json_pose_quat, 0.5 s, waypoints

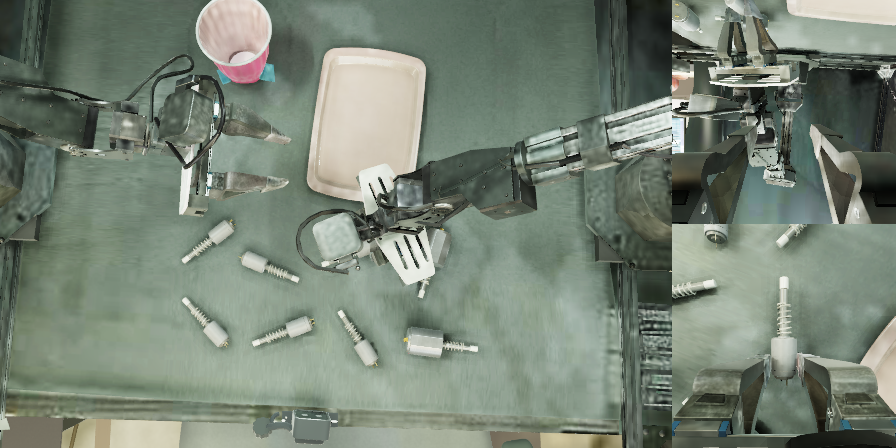R -82 -73 30, -14 30 -94, 91 41 -1, 21. L -12 42 182, -3 -95 -31, 100 -2 -5, 43. Camera -225 -29 930, 19 0 -98, 4 -100 0
{"right": {"position": [-0.082, -0.073, 0.030], "rotation": [0.144, -0.534, -0.828, -0.088], "gripper": 0.021}, "left": {"position": [-0.012, 0.042, 0.182], "rotation": [0.395, 0.566, 0.579, -0.434], "gripper": 0.043}}

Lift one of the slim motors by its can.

{"right": {"position": [-0.042, -0.071, 0.099], "rotation": [0.153, -0.587, -0.786, -0.114], "gripper": 0.008}, "left": {"position": [0.001, 0.039, 0.183], "rotation": [0.411, 0.558, 0.569, -0.442], "gripper": 0.042}}
